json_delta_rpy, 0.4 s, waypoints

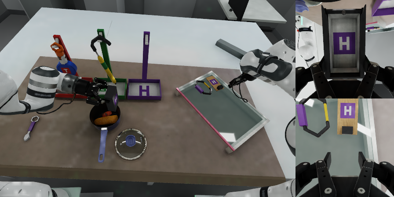R 615 -524 175, 22 12 -97, 45 -89 -1, 56. L 451 166 220, -7 -96 -27, 100 -8 4, 75. Camera 5 0 851, 57 -2 -82, 4 -100 5

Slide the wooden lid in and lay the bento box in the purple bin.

{"right": {"position": {"x": 47.8, "y": 15.5, "z": -26.5}, "rotation": {"roll": 0.4, "pitch": -0.6, "yaw": -1.5}}, "left": {"position": {"x": -2.5, "y": -22.4, "z": 3.7}, "rotation": {"roll": 10.9, "pitch": -8.4, "yaw": -11.3}, "grip": 0.40}}
